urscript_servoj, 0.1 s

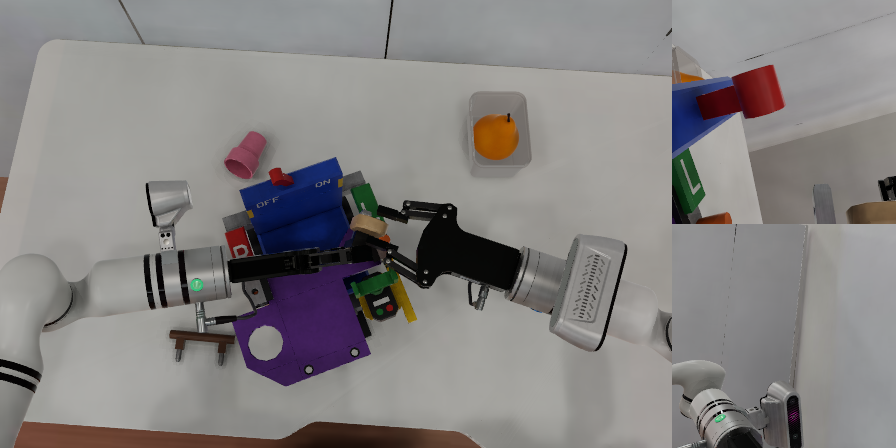R joints 10 110 -90 -77 -64 -70 78, 353 -30 285, 33 95 -2, 94 -32 11, 29. L joints -17 -106 100 68 62 68 -156, 339 5 235, 20 -97 -15, -25 -20 95, 46. Camera 160 18 920, 30 1 -95, 2 -100 0
servoj([0.1688, 1.9192, -1.5700, -1.3451, -1.1252, -1.2229, 1.3644]) # right
rq_move(135) # right
servoj([-0.2993, -1.8418, 1.7415, 1.1929, 1.0816, 1.1908, -2.7153]) # left
rq_move(61) # left

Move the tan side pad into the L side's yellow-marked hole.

servoj([0.1915, 1.9389, -1.5825, -1.3467, -1.1439, -1.1962, 1.3721]) # right
rq_move(138) # right
rq_move(250) # left
